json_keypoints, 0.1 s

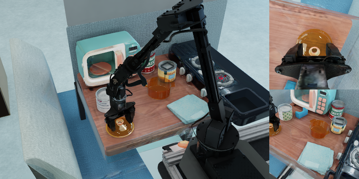R 227 172 28, 0 0 -100, -24 97 0, 51. Camera -377 343 656, 73 -26 -63, -34 -94 0
{"arm": {"points": [226.9, 172.2, 148.1, 235.6, 138.2, 28.1, 218.7, 206.8, 28.2]}}

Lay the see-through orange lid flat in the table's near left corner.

{"arm": {"points": [229.6, 173.5, 175.0, 238.0, 138.8, 55.0, 221.0, 208.1, 55.0]}}
